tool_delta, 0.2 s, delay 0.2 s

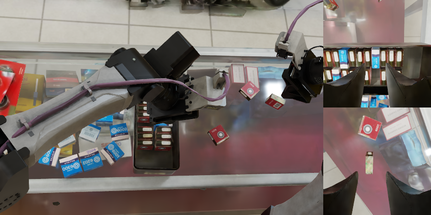R 407 756 375, -45 86 24, 45 -1 89, 44. L 118 742 284, 56 83 1, 1 1 -100, 30. Camera 853, 12 92 37, 99 -13 0

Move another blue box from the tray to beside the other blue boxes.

R496495509503502503499 L493499508499497499501
